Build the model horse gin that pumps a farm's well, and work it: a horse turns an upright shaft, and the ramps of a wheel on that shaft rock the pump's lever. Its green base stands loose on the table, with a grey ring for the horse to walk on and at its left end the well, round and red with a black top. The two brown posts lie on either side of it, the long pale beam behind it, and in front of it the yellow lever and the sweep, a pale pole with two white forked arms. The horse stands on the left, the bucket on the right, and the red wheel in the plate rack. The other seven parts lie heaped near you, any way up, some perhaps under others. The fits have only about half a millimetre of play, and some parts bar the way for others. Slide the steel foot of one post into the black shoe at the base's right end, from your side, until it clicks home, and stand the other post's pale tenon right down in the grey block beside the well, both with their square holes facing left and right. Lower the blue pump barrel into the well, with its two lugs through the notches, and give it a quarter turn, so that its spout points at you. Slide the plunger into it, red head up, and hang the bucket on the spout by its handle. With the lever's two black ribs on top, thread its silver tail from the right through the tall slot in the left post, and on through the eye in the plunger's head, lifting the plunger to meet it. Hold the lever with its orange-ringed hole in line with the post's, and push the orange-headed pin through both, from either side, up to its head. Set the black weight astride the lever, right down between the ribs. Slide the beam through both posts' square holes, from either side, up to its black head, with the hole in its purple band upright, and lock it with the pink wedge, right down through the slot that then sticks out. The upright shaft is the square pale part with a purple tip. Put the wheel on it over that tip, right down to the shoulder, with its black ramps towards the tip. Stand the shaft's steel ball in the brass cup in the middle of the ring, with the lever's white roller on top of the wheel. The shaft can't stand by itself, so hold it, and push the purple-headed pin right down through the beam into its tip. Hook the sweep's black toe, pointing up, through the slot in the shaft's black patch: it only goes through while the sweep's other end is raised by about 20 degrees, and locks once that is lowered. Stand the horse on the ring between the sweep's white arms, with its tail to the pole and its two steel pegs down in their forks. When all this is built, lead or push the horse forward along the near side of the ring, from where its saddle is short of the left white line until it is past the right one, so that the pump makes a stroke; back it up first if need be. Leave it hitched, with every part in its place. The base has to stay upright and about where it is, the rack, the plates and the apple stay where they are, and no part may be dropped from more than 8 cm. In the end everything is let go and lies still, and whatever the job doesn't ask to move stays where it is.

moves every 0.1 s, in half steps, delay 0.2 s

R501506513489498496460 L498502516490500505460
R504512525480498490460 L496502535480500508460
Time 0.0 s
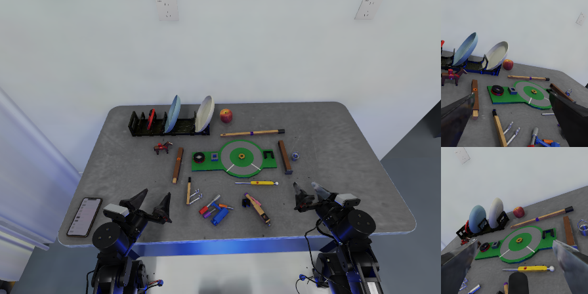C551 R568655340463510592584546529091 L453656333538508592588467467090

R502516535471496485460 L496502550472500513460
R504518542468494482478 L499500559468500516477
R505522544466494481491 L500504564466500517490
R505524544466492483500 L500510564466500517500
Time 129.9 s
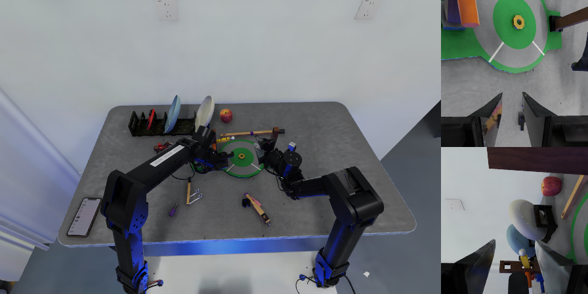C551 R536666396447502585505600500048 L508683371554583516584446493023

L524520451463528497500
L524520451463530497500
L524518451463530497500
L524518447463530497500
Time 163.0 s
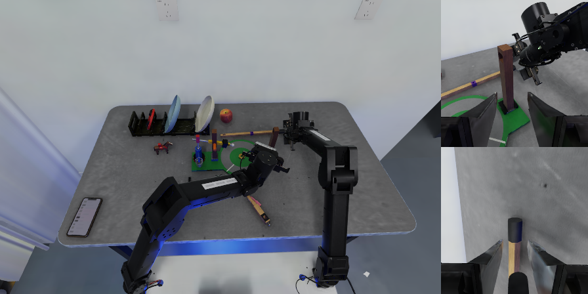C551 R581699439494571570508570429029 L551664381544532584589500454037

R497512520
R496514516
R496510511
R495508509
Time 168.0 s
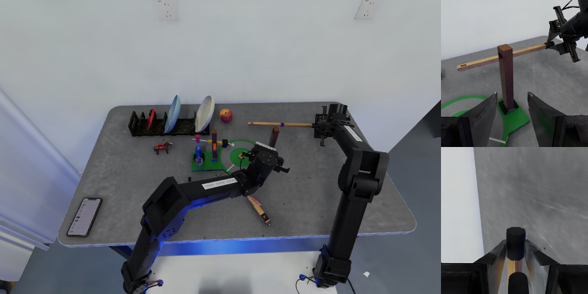C551 R615680431506569573499573431021 L551664381544532584589500454037

R555468471
R556468470
R554468469500496500490
R554468469500494500490
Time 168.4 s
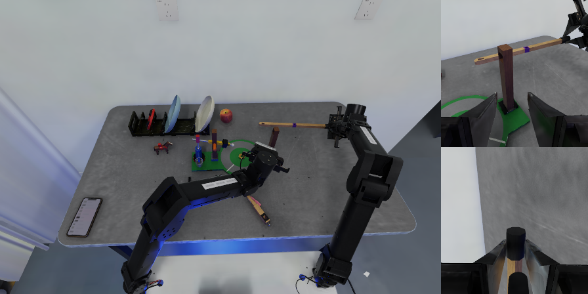C551 R628675425507569572498573431021 L551664381544532584589500454037

R555464467499492502490
R552464468499492502490
R545466470499490502490
R533472474499488502490
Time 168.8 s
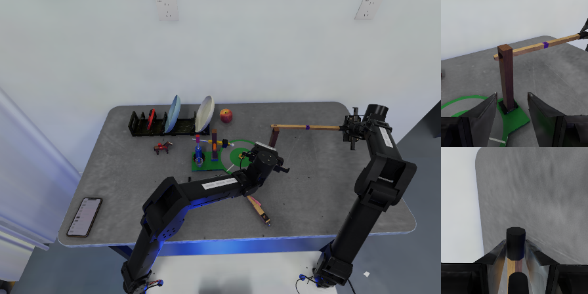C551 R640670418506570571499571430021 L551664381544532584589500454037

R525478477499488504490
R520484482499488504490
R514486486499490504490
R507490492501492503490
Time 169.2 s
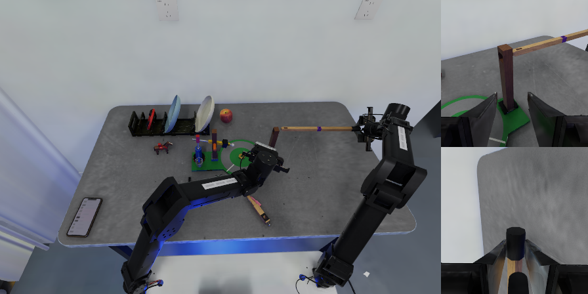C551 R647666413501571570502570429021 L551664381544532584589500454037

R492490497501494503490
R484490498
R479488499
R477486498504496501490
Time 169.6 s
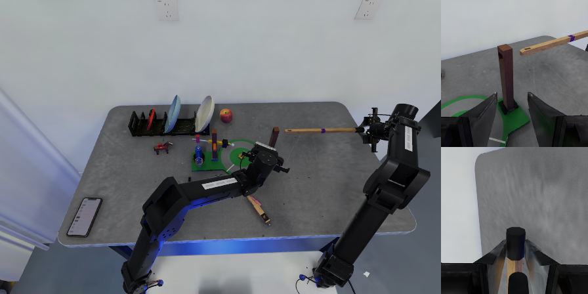C551 R648666411498572569503569428021 L551664381544532584589500454037

R479482499504494501490
R483482500504496501490
R485484501
R488486504
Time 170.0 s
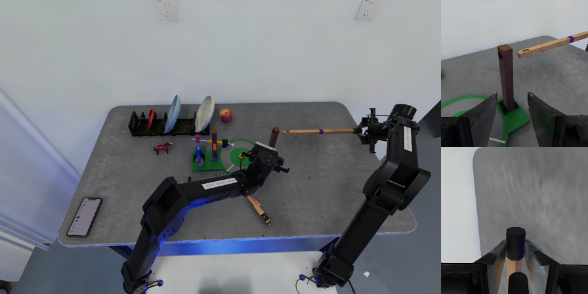C551 R645666410496573569504569427021 L551664381544532584589500454037

R492488504
R494490504
R494490504
R494490504
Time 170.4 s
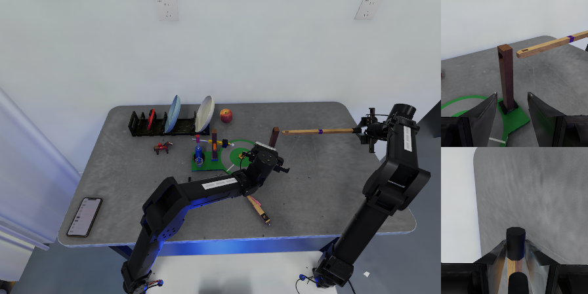C551 R644665410496573569504569428021 L551664381544532584589500454037

R495490502
R497490503
R499494502
hold
hold
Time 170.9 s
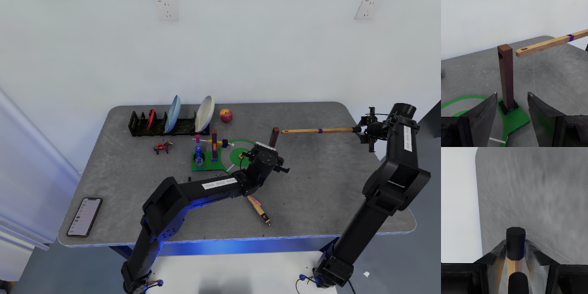C551 R644664410496572569504570428021 L551664381544532584589500454037

hold
R494498500
R488498498
R490498498
R492498497
R491498495
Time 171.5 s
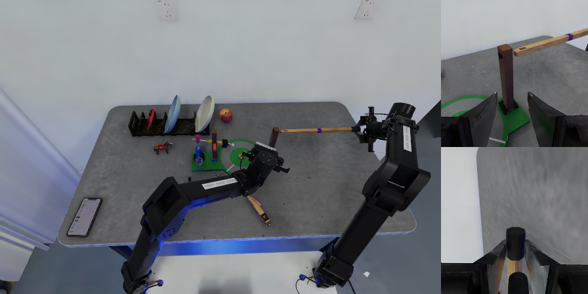C551 R642663410495571570505570429021 L551664381544532584589500454037

R493498495
hold
R503504499
R503504499
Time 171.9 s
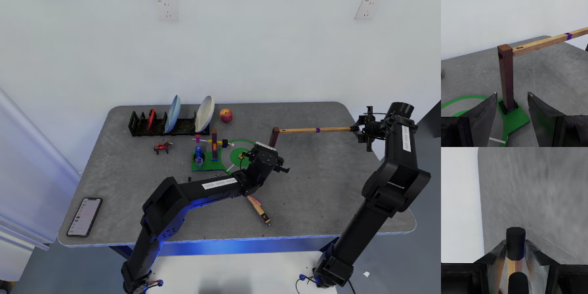C551 R640663410495571570505570429021 L551664381544532584589500454037

hold
hold
hold
hold
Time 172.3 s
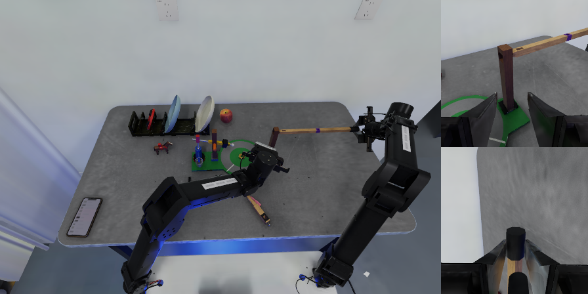C551 R641663410496572570504570429021 L551664381544532584589500454037

R494500500
R488500498
R490500498
R491498501
R492498499
R487500500
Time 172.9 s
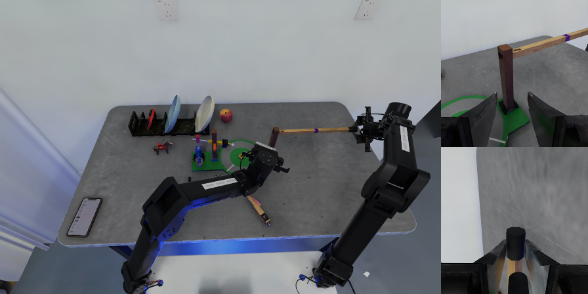C551 R639663410496572570504570429021 L551664381544532584589500454037

R487500500
R492500499
hold
hold
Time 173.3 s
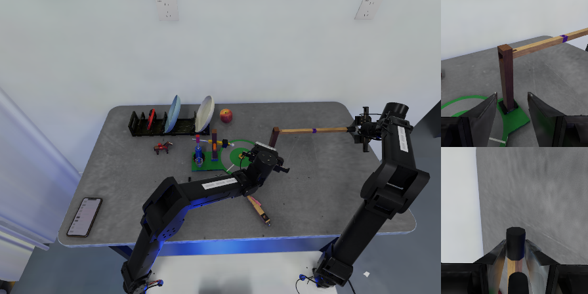C551 R636663410495572570504570428021 L551664381544532584589500454037

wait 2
R475500499
R449502498
R432500498
R430500498
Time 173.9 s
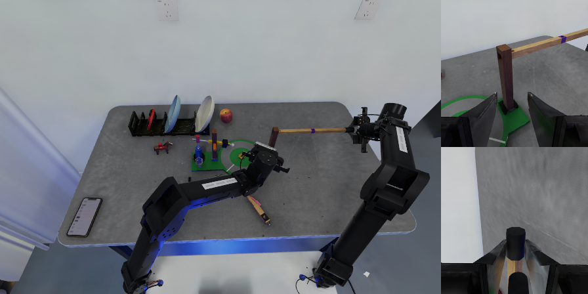C551 R632664409495572569504570428022 L551664382544532584589500454037

R433500497
R432502498500498500490
R432502498
R433502497
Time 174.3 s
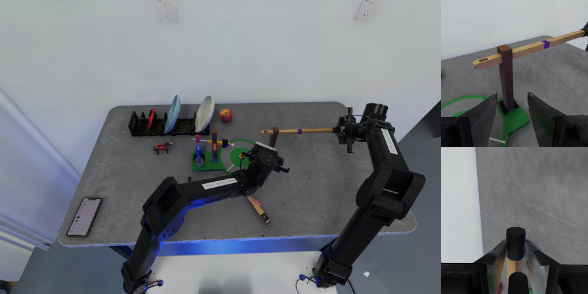C551 R618664409495572570505570429022 L551664382544532584589500454037

R431502496
R433502497
R433502497499500502490
R433502497
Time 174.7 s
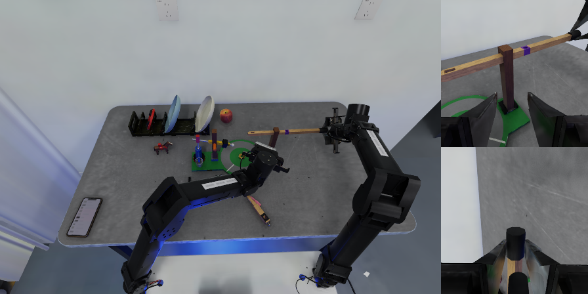C551 R604664408494571570505570429022 L551664382544532584589500454037

R460502498
R465502498
R465502498
R456500497
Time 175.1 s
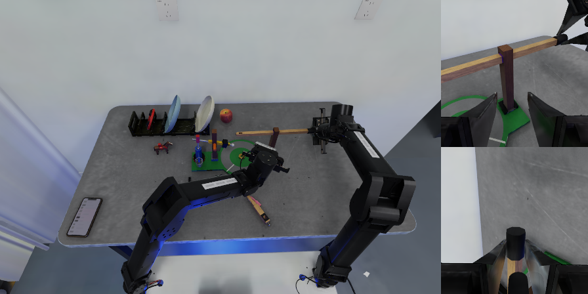C551 R595664408494572570505570429022 L551664382544532584589500454037

R475500497
R484500498
R484502498
R479502499
